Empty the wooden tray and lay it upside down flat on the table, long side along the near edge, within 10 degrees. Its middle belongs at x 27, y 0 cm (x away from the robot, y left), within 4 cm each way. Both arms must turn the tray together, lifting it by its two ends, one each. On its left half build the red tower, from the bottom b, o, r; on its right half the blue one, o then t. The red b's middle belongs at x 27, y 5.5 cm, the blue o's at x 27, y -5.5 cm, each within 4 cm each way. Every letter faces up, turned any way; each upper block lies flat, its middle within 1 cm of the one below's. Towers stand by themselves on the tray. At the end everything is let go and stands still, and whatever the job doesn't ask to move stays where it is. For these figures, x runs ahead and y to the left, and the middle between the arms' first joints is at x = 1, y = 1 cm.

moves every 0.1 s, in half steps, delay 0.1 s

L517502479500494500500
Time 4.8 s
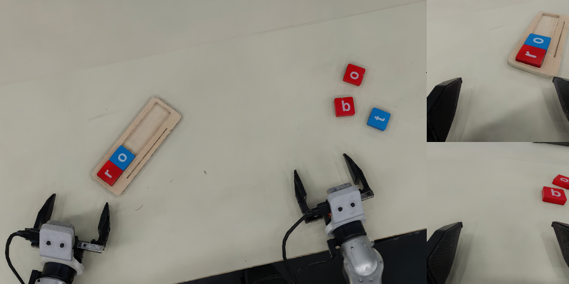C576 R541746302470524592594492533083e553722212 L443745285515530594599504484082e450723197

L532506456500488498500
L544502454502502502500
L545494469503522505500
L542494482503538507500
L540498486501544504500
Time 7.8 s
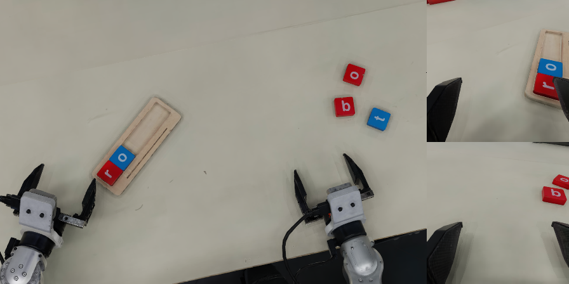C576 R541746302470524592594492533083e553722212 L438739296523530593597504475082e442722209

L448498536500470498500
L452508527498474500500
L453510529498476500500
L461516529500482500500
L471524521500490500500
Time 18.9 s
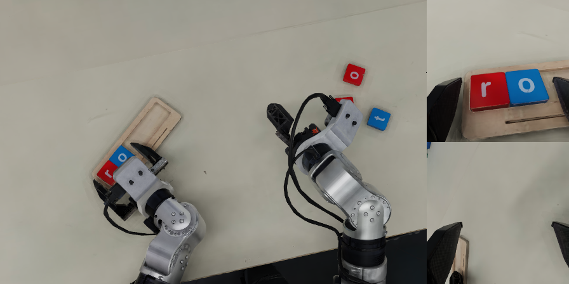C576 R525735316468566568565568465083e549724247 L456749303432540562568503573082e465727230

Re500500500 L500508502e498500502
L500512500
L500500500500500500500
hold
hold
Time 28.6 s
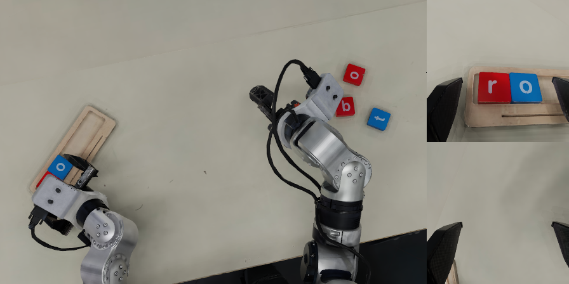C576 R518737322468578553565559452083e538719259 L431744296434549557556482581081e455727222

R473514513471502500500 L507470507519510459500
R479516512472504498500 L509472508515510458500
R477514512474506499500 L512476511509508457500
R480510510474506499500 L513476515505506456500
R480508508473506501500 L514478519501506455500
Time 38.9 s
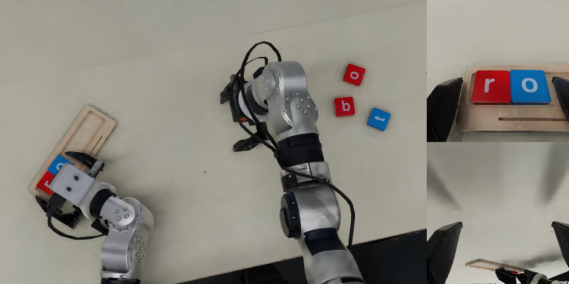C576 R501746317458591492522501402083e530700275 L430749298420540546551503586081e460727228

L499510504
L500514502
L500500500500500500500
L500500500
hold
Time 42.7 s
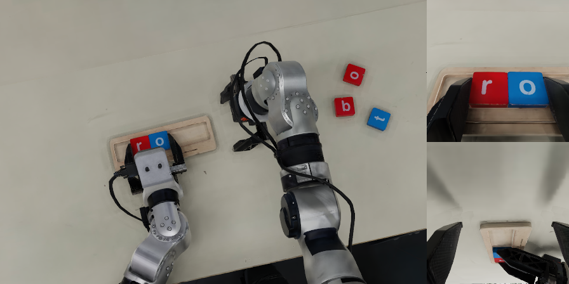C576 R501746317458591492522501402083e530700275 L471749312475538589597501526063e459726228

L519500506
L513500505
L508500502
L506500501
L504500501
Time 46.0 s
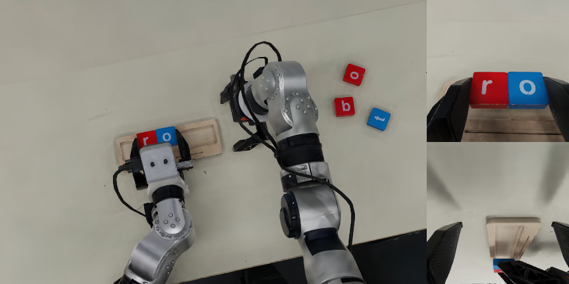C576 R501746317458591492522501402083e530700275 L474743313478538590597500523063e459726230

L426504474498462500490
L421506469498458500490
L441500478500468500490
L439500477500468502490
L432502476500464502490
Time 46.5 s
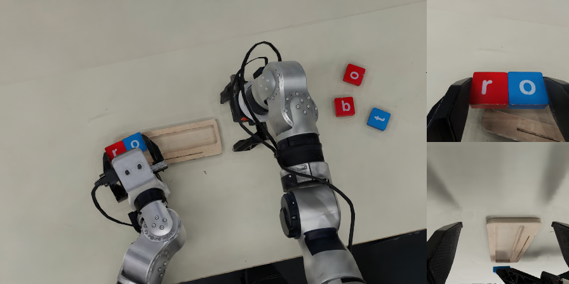C576 R501746317458591492522501402083e530700275 L461743309458539582589500545063e459727227

L443504478498470502490
L441504478498468502490
L432508472496464501490
L444506476498470502490
L440506475498468502490
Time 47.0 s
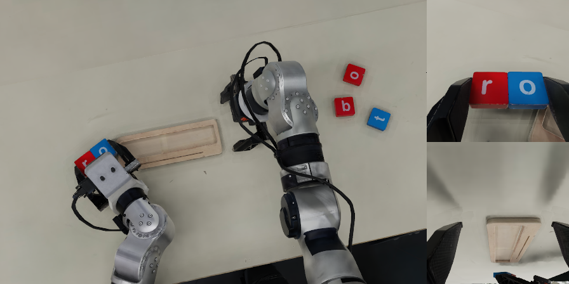C576 R501746317458591492522501402083e530700275 L447743305438539568574500567063e460727227

L432506474498464502490
L443506478498470502490
L449508479498474502490
L451512480498476502490
L458520485500484502490
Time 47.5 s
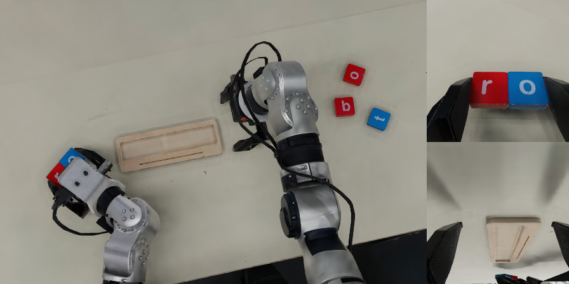C576 R501746317458591492522501402083e530700275 L434744301425540553558501582063e460727228

L471526490500492502490
L487526495
L493526496
L496518497
L500510498
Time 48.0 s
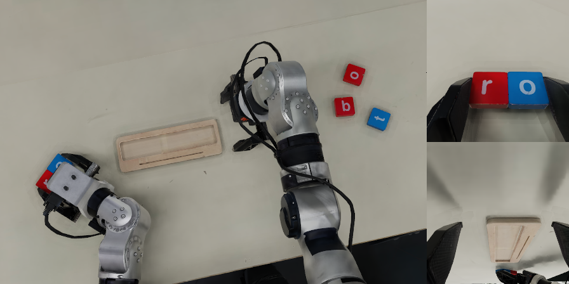C576 R501746317458591492522501402083e530700275 L430749299422540548553500585063e459727228

L502504498497502504520
L502504498497502504520
L502504498498502502515
L502504498
L502504498
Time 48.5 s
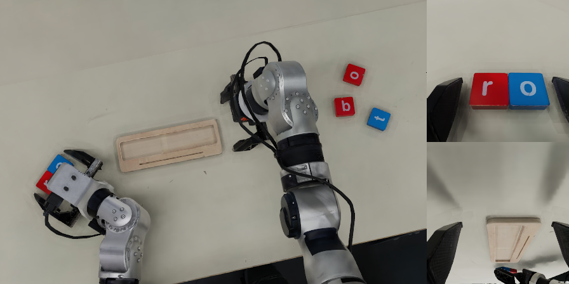C576 R501746317458591492522501402083e530700275 L429749299422540548552501585081e460727228

hold
hold
R498500500 L502480498
L503460496502500498500
R496500499 L507454493516502491500
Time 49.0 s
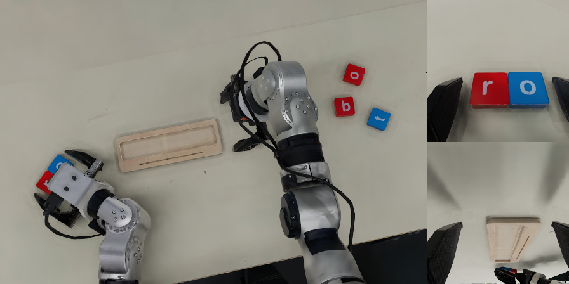C576 R501746317458591492522501402083e530700275 L430748299422539549553501585081e460727227

R496500499 L511464488528504481500
R496500499500500502500 L513472484534508474500
R494500499 L513470486539508471500e514508454
R495500497 L509474486536508467500e513506458
R495500497 L507476485532508464500
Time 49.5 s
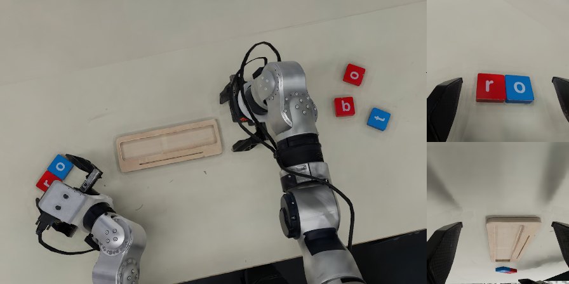C576 R501746317458590492522501402083e530700275 L432741296430540559555478580081e460728220

R493500496 L506480489527510461500
R492498498 L508484491523512460500
R494498499 L507488493517514457500
R494498499 L507490493515514456500
R494498499 L509490498509512455500
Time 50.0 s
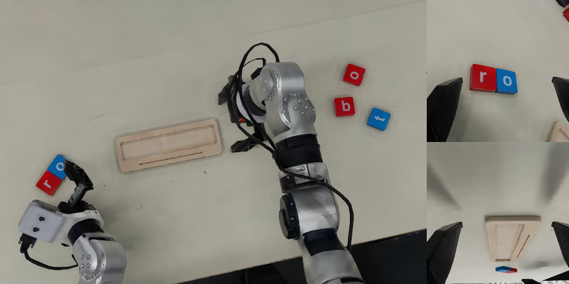C576 R500746316458590492522501402083e529701275 L434738293445546570551453572081e461729213

R492498498 L510492502503512454500
R492498498 L510494510496512452500
R492500498 L511494515491512453500
R494500499 L514500521487510452500
R492500498 L514506523483508454500
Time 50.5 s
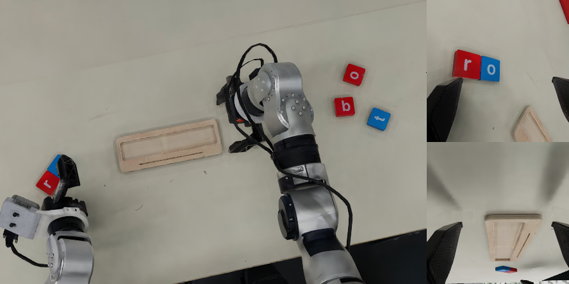C576 R499746316458590491522501402083e529701275 L435734295471560574538436567081e456727219

R493500496 L516508530476504456500
R493500496 L517510534474504458500
R494498499 L522512541470500459500
R494498499 L522514543467496461500e503464584
R494500499 L527516546465494462500e513458586
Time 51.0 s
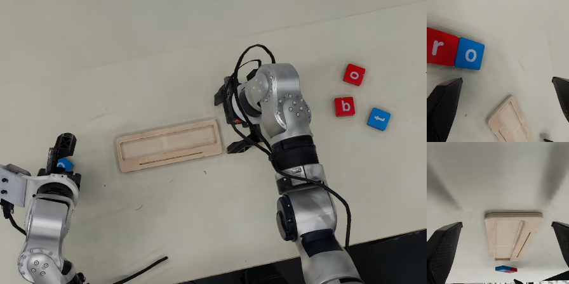C576 R498746316458590492522501402083e529701275 L439734304492577563521440577081e452722234

R492498498 L530520545464492466500
R492498498 L529524539464490468500
R492498498 L534522534464488468500
R494498499 L536522522464488468500
R494498499 L536522514463488470500
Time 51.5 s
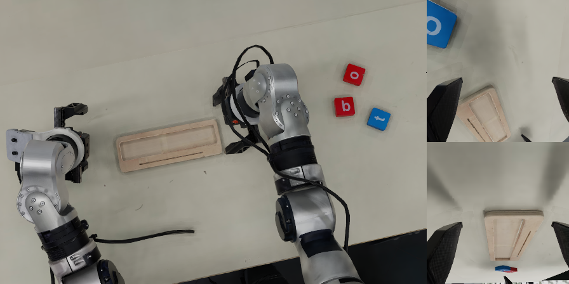C576 R498746316458590491522501402083e528701275 L445737314510590542503457590081e453712250

R494500499 L533522499463488470500
R492500498 L533520490465488470500
R495500497498502502500 L530518482467488471500
R496498497 L526514483473488472500
R496498499 L521508486478490477500
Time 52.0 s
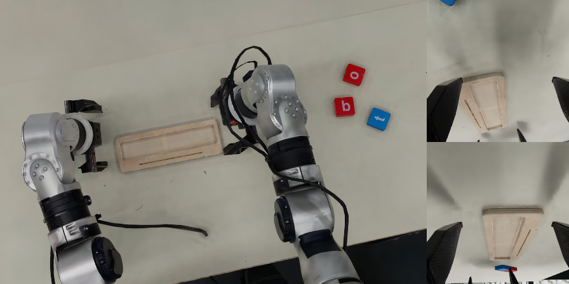C576 R497746315458590491521500402083e528701274 L451743314526595519488483598081e453703257

R496498499 L519502490486494481500
L518498491489496483500
L516494493491494486500
L515492495491494486500
L515494497491494486500
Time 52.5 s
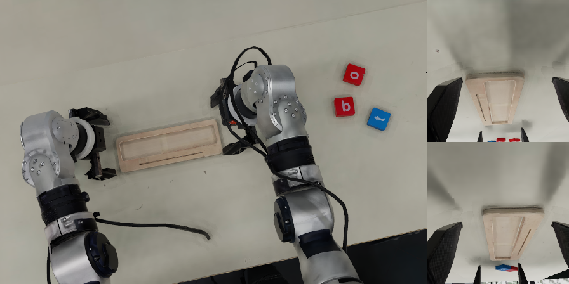C576 R497746315457590491521500402083e528701274 L454746310535593509482497598081e452700258

R498500500 L513494499495496487500
L508492502498498491500
L507488507
L505488507
L502488509
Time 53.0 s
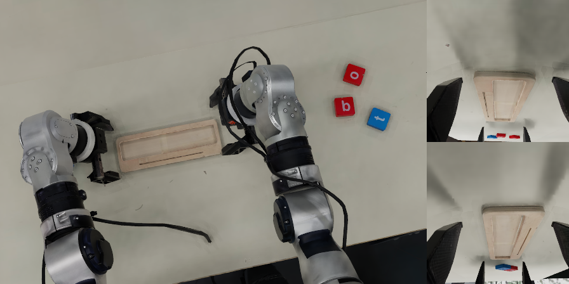C576 R496746315457590491521500402083e528701274 L455747308540592504480504598081e451698259

L502486509
L502488509e507500504
L503492507
hold
hold
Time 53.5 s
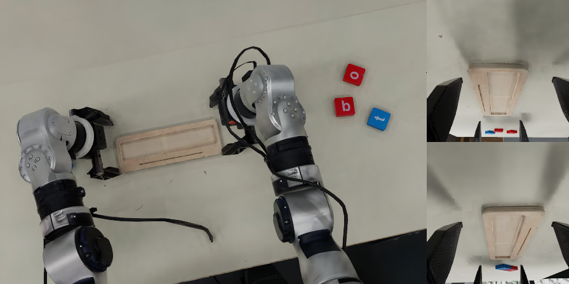C576 R496746315457590491521500402083e528701274 L456745310541591507480502598081e451697259

hold
hold
hold
hold
hold
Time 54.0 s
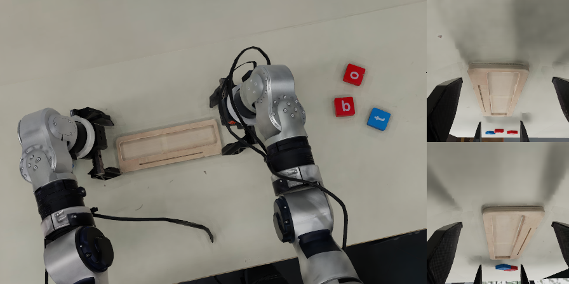C576 R496746315457590491521500402083e528701274 L456745310541591506480502598081e451697259

hold
R501506496498498498500 L503506496
R502510492 L506510493
R502514488496498497500 L507510495500502500500
R504514491 L504506499e504506499
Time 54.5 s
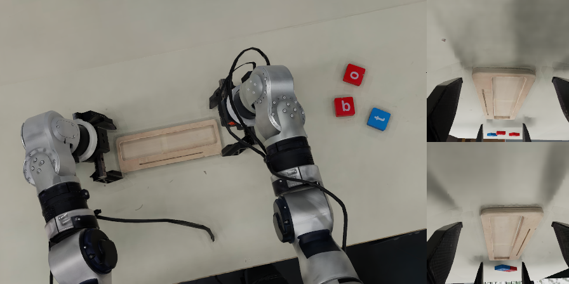C576 R496747315458590490521499402083e528701274 L457747309541591505480503598081e452699259

R503512495502500500500 L502510498
R503514496504502501500 L500512498
R500514498506502499500 L498514498
R500508500 L500510498
R502504500
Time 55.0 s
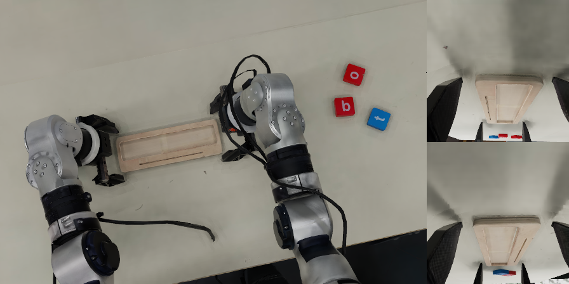C576 R496749313457590491521500402083e528705272 L457749308541591505481503598081e453701258

R504502501500500498460 L500502500500500500460
R504504499500500498460 L500502500500500500460
R504504499500500498472 L500502500500500500472
R502504498500500498480 L500500500498500500480
R502504498500500498480 L500500500498500500480
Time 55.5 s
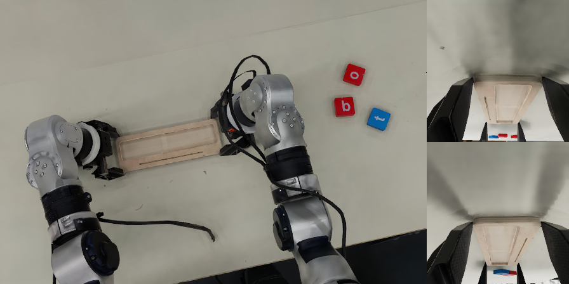C576 R496749313457590492520501402062e528705272 L457749308542591506481503598062e453700258

R504504499500500498480 L500502498498500500480
R502504498
hold
R502504498
hold
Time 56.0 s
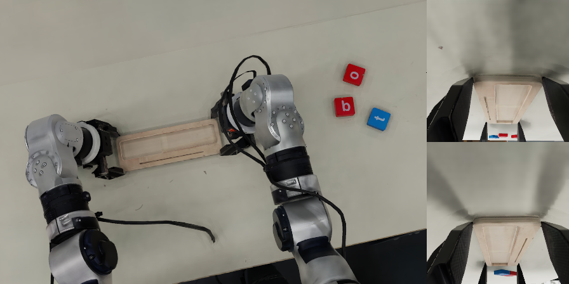C576 R496749313457590493520502402062e528706272 L457749308542591506482502598061e453700258

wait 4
R499486522515500499490 L497484522515498505490
R497472544531500500490 L495470546530498512490
R492464560544500503490 L487462561543498517490
R487458563550502506490 L483458564549498518490
R484460558552502507490e481516484 L480462559549498518490
R483462554552502507490e477518481 L478462555551498519490
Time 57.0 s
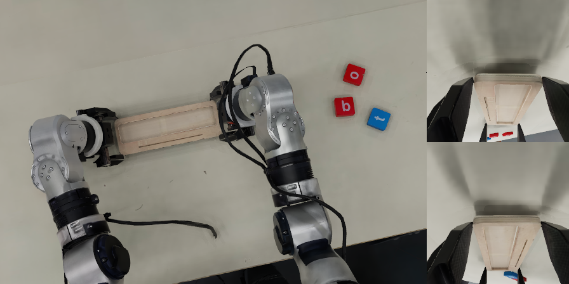C576 R496747321458590510521521404062e528707271 L457745315536591522481484597062e456704257

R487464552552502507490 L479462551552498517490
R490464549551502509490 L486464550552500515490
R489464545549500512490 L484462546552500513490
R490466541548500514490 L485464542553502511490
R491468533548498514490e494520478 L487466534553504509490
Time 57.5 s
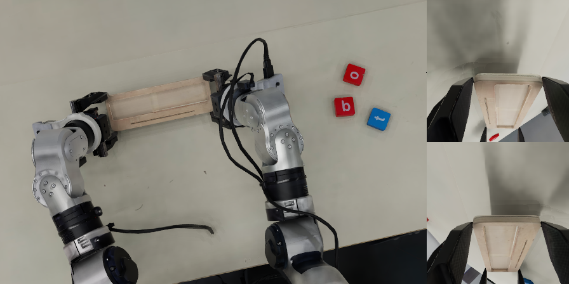C576 R492742330453577544518557420061e526713265 L453740324526579555483448584062e458710253

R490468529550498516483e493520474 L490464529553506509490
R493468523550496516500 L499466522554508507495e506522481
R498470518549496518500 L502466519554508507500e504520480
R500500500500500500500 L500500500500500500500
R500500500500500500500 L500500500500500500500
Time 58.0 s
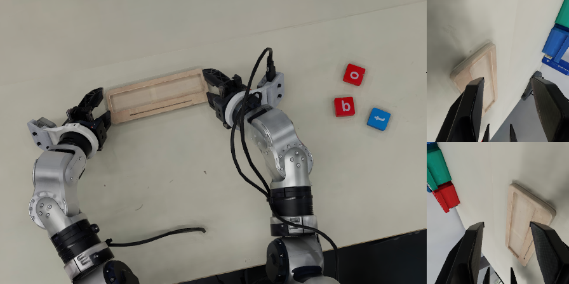C576 R492740334446556563514580441042e526717260 L452737328524559577486423563042e458715248

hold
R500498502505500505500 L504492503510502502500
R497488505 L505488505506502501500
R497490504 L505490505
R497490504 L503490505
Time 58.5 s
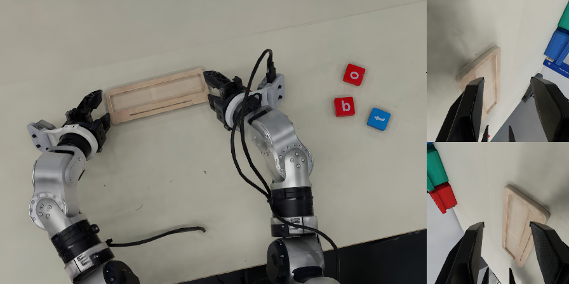C576 R492741334446557562515579441042e526717260 L451738327523560577485424564042e458715249

R497490504 L504490503
R501494506487506501489 L502496502490498500489
R504500509473512501489 L498502500474492497489
R506512509462516498483 L495512497462486494483
R509524504456518497488 L491520492459482491489
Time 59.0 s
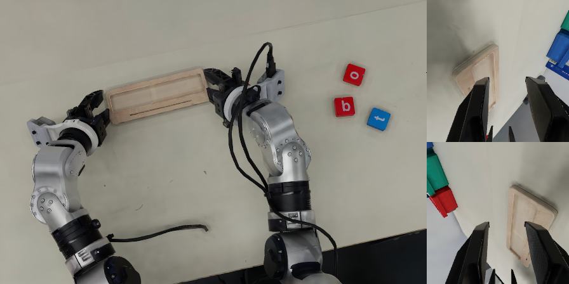C576 R492740335449561560513575435031e525715263 L451737328522565572484429569030e459713251

R513528505454518497483 L489526492457482493483
R516530503454518495489 L489526492457482493488
R516534503454516495483 L490532490457484493483
R512538500454516495488 L488534487457482493489
R509540496470512496500 L492536488470488496500
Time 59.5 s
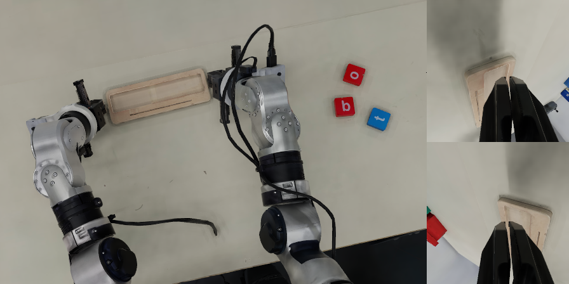C576 R493742338456578544505552414002e524705271 L450741328519583553471453584001e458706256

R505546487484508497500 L498538491486492499500
R494536489498504500500 L505528497
R491518496 L506516501502496502500
R485510495502500502500 L512510502
R485504495 L515504505502500500500
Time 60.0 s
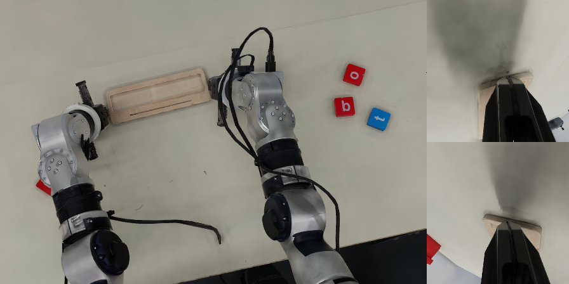C576 R493748337459582540502544410000e524700274 L450747327518587546467461586000e456702258

R487502495 L509500504
R491504494 L510498502
R499506475484494499500 L511498484489508496500
R505506456470488496500 L513500466477512491500
R510506441460484496500 L516500452470514488500
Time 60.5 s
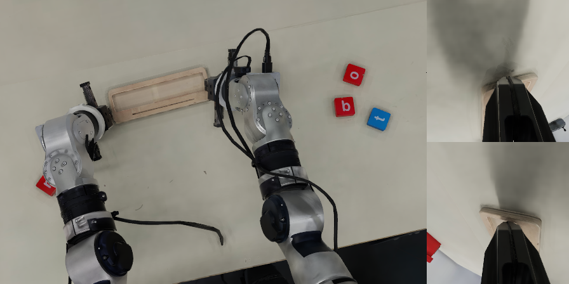C576 R492748336458583538503543410000e524700274 L452748326519588543468464587000e457702258

R515508438458484493500 L516496452470514486500
R517508436460484496500 L514496452472514486500
R515506438460484496500 L514496450472514486500
R514500444465484499500 L516498450472516486500
R514498444466484497500 L513498449474514486500
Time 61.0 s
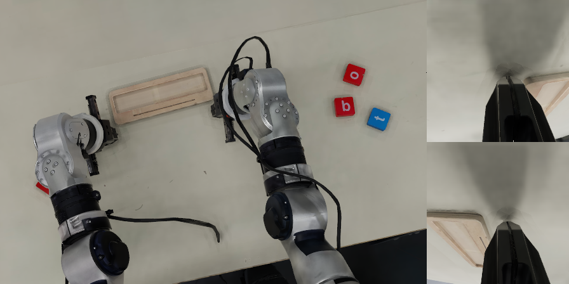C576 R495749323460591507516515402000e525700274 L455748316531593521475487596000e456702258

R507498455480478506500 L510498459487518485500
R506498471494476511500 L509496475503520484500
R506496483503474517500 L506496483511522484500
R503492484506472520500 L503496484513522484500
R503494484506470520500 L503496484513524484500
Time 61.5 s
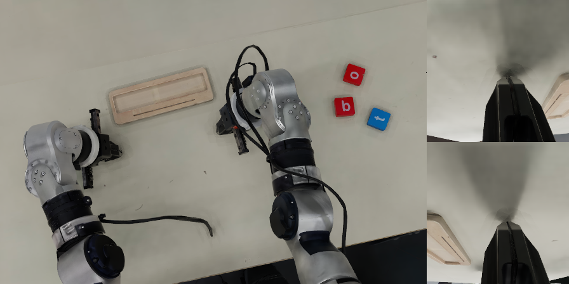C576 R498750315456589491532506405000e528701274 L457749308542590512488493599000e454704257

R502494482506470520500 L505496485514524482500
R501496484507470516500 L505498485513522486500
R497496485512470513500 L509500488514520491500
R499498485512472509500e500502498 L508498489514518493500
R496494489516472510500 L502496492515516495500
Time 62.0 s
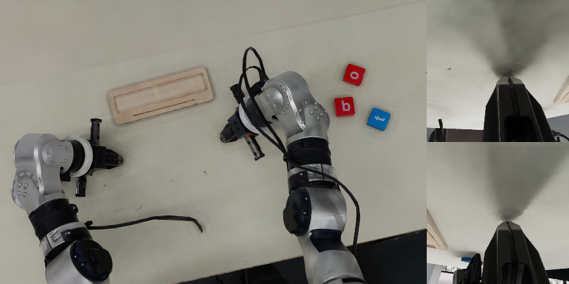C576 R499749311449585486550516415000e532701275 L458748305551585512503484599000e450705255

R500496492509482504500 L501496494509510496500
R502496498505490503500 L501498496505504497500
R510496502506492501500 L491496496504504499500
R516494501510488502500 L482494496508506502500
R512488502516480503500 L487488495513514505500
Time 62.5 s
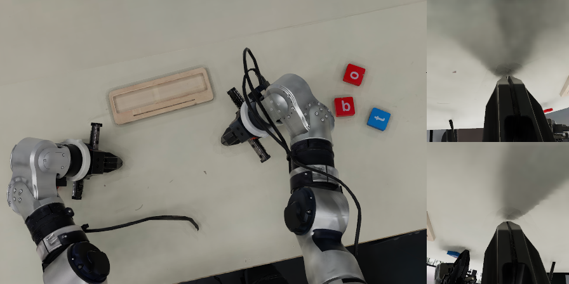C576 R500749310449585486560523423000e532702275 L457748304552584513510478597000e449705254

R507482504519476506500 L496482501520520504500
R502476502519474506500 L498478502521524506500
R494474501521472508500 L498478500521526506500
R493478507509490504521 L501482506510510502521
R489484514500508502521 L503486513501494496521
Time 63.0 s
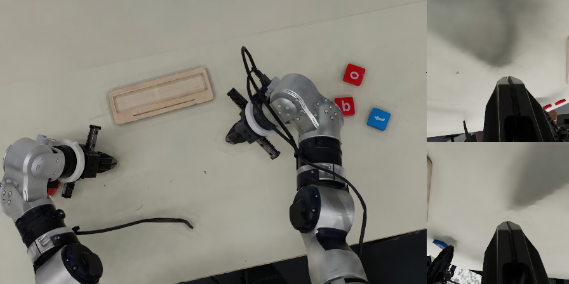C576 R502746310449585488571534438003e534701275 L456745303551585516525467591002e447704254

R488490518488526500536 L504488519489476492536
R486494518482536498523 L503490523484468490523e517490516
R489494516480534498523 L502492521483470492523e517488516
R493492515482532498513 L497496514484474497512
R496496511484528499517 L498500508484478499517
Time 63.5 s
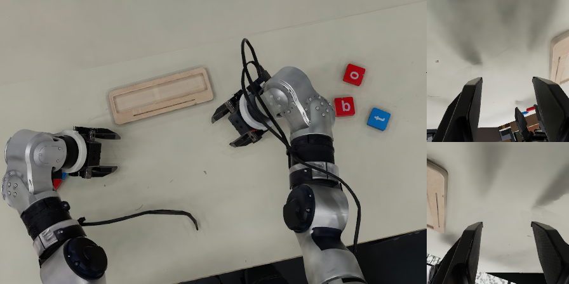C576 R499745314449586490559527424048e531700275 L457743307551584518510474596047e450703256

R492498509484526501512 L502498511486480499511
R496496511484530497517 L500496512485480503517
R494496509481534492512e476496499 L500496510482478507512
R494496511482536490517 L500496512481478510517
R498498512480536488512 L498496512481478512511
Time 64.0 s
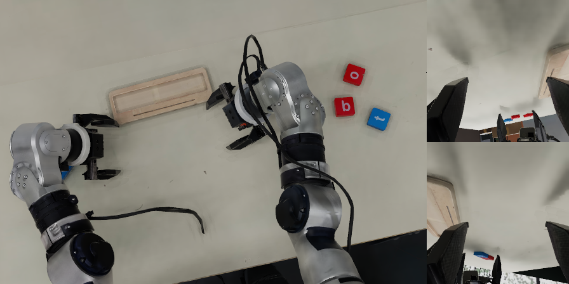C576 R497744316450586491542516411074e529699276 L457743310548587515496485599073e452702257

R500498508488524491507 L496498507488486508506
R498502500493512496500 L497498504493492505500
hold
hold
hold
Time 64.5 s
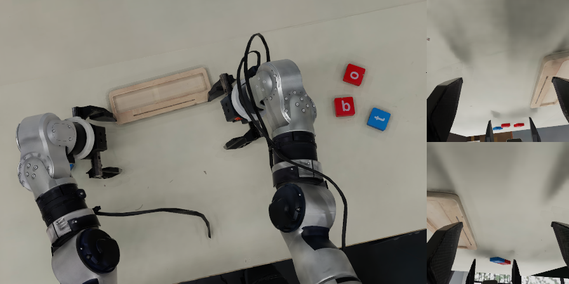C576 R497744317452588493530509405082e526698276 L457743311543589513488492599081e454700258

hold
hold
hold
hold
hold
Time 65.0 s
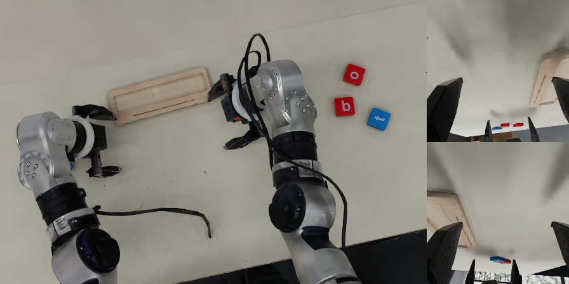C576 R497744317452587492530508405082e526698276 L457743311542590513488491599081e454700259

R500498512506504499483 L496500509505496503484
R501498525513510499483 L494500519509490506484
R501498535517514497472 L488498526512486509473
R504498540519516496481 L485502525511484508481
R504500538519516496471 L483504525511484508473
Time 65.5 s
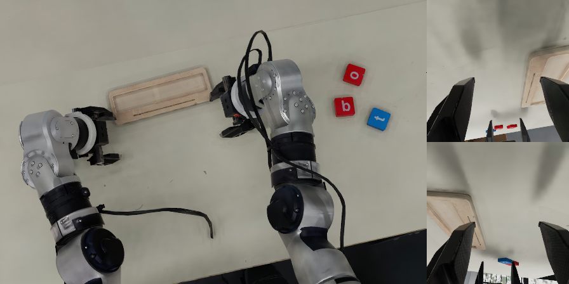C576 R496744321452588500525513404054e526699275 L456742315539590519484486598054e455700259

R504500540521516496480 L485506525511486508482
R506504542522518494474 L486506530512484511474
R506506542522518494484 L486508530512484511483
R504506538519516496491 L486506528512486509490
R504508529515512497484 L487506524511488508482
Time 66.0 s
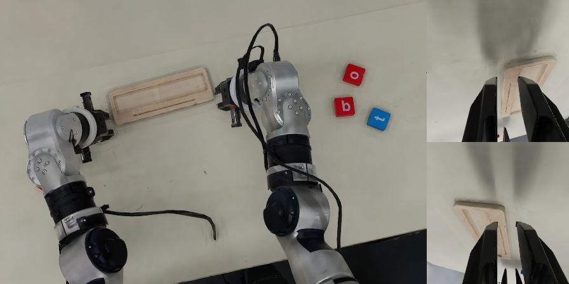C576 R497744329455587519513527405017e525699275 L453743320530590531474477594017e456700259

R503508523511510496484 L490504520509490508483
R504506521511508496495 L490504518507490506494
R504502521511508496500 L492504517507492506500
R504502521511508496500 L493506515507492506500
R504502521511508496500 L489506516507492506500
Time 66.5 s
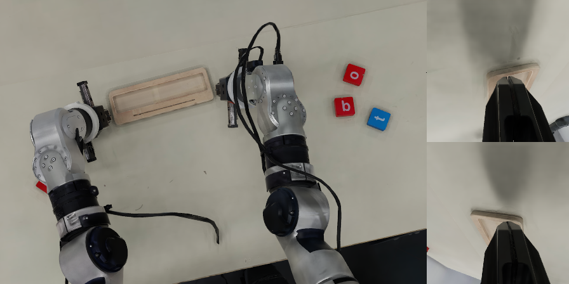C576 R497746334458586529506534406000e525699275 L452744324524589538469470590000e456700259

R503500517509504498500 L492504511505494505500
R504498511 L495504503
R503498505 L495500503
R501498504 L494502499
R501498504 L496504497
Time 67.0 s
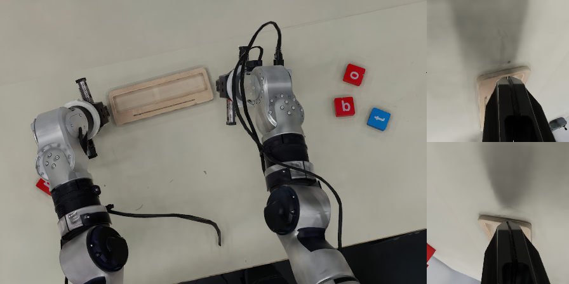C576 R497747336460585533504538407000e525698275 L451744326521589541467467588000e456699260

R504498503 L494502499
R502496502 L496502497
R502496502 L498504498
hold
hold
